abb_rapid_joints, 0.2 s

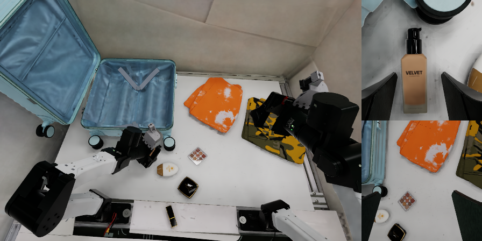R joints 17 53 80 -53 5 23, 249 -229 361, 88 18 -45, 4 -95 -31, 95. L joints -25 75 23 3 14 15, 245 160 22, 48 -49 -73, -71 -71 0, 59. Camera -91 23 840, 54 1 -84, 5 -100 2
T_ROB_R: MoveAbsJ [17.2,53.4,79.6,-52.7,4.9,23.2], vmax, fine, tool0;
T_ROB_R: g_MoveTo 94.8;
T_ROB_L: MoveAbsJ [-25.1,74.7,23.2,3.2,14.1,14.9], vmax, fine, tool0;
T_ROB_L: g_MoveTo 58.7;

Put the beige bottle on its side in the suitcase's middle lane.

T_ROB_L: MoveAbsJ [-24.3,75.1,23.2,3.2,14.2,14.8], vmax, fine, tool0;
T_ROB_L: g_MoveTo 58.4;
